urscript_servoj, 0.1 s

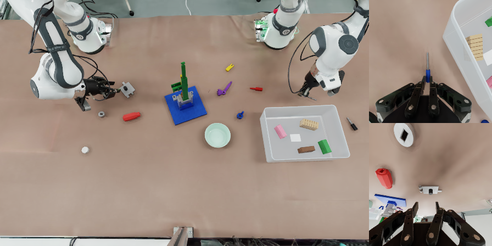R joints 43 13 -34 -142 53 114 18, 330 -325 89, -42 57 -71, -76 -65 -7, 50. L joints 2 1 7 -163 -1 165 -52, 354 585 44, 0 0 -100, 89 -46 0, 12. Camera 871 50 1022, -35 -4 -94, 0 100 -4
servoj([0.7467, 0.2264, -0.5848, -2.4759, 0.9192, 1.9967, 0.3128]) # right
rq_move(105) # right
servoj([0.0287, 0.0131, 0.1138, -2.8455, -0.0101, 2.8769, -0.9125]) # left
rq_move(219) # left

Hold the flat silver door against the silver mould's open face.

servoj([0.7354, 0.2079, -0.5769, -2.5113, 0.9187, 2.0163, 0.3157]) # right
servoj([0.0264, 0.0070, 0.1119, -2.8495, -0.0065, 2.8808, -0.9187]) # left
rq_move(255) # left
